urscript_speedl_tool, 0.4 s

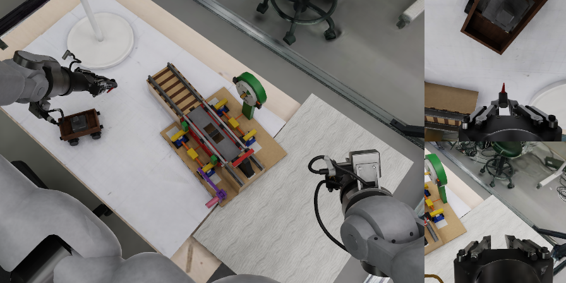R 273 770 265, 13 78 61, 98 -21 6, 24. L -282 940 557, 42 79 45, -79 7 62, 16. Camera 1016, 0 93 37, 100 0 0

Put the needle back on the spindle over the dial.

speedl(in_tool([0.000, 0.000, 0.000, 0.00, 0.00, 0.00]), a=5) # right
rq_move(183) # right
speedl(in_tool([-0.071, -0.067, -0.063, 0.14, -0.03, -0.69]), a=5) # left
rq_move(255) # left
